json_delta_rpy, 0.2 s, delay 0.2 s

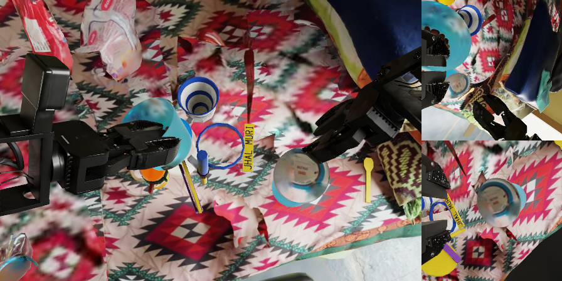R 340 -222 254, 12 38 -92, -70 69 19, 31. L 365 26 345, 21 -78 -59, -80 -48 36, 6. Camera 158 6 865, 34 -8 -94, -23 -97 0

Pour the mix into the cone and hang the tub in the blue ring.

{"right": {"position": {"x": -1.7, "y": -5.5, "z": -0.3}, "rotation": {"roll": -0.8, "pitch": 0.4, "yaw": -1.8}}, "left": {"position": {"x": 5.3, "y": -5.2, "z": -0.4}, "rotation": {"roll": 0.0, "pitch": 1.1, "yaw": 2.3}, "grip": 0.00}}
